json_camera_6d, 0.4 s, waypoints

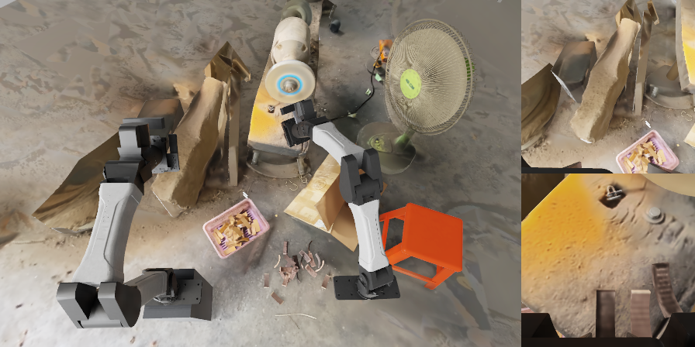R 131 -126 1120, -28 -8 96, 89 -38 23, 38. L -286 -33 816, -5 -31 95, 100 -2 4, 73. Camera 1402, 2 -49 -87
{"right": {"position": [0.131, -0.126, 1.120], "rotation": [-0.350, -0.920, -0.175, 0.894, -0.384, 0.231], "gripper": 0.038}, "left": {"position": [-0.286, -0.033, 0.816], "rotation": [-0.008, -0.950, -0.313, 0.999, -0.022, 0.043], "gripper": 0.073}}

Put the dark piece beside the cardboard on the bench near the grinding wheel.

{"right": {"position": [0.118, -0.139, 1.120], "rotation": [-0.333, -0.912, -0.239, 0.891, -0.388, 0.236], "gripper": 0.038}, "left": {"position": [-0.286, -0.033, 0.816], "rotation": [-0.008, -0.950, -0.311, 0.999, -0.023, 0.044], "gripper": 0.073}}
